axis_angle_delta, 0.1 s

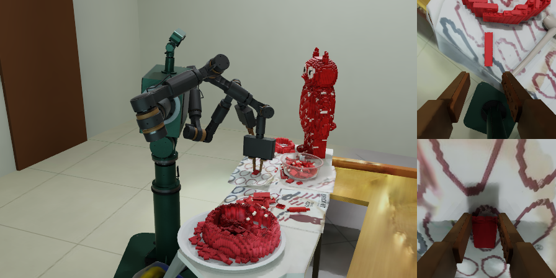R 435 -49 20, -4 -11 -99, 92 -39 1, 23. L 411 233 96, 31 13 -94, 37 -93 -1, 28. Base. Camera 333 -1842 816, -6 94 -34, 100 7 0

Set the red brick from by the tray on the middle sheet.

right position: -0.2 0.1 -0.1; rotation: 0.25 0.97 0.02 0.6; gripper: 3.6
left rotation: -0.22 0.36 0.91 0.1
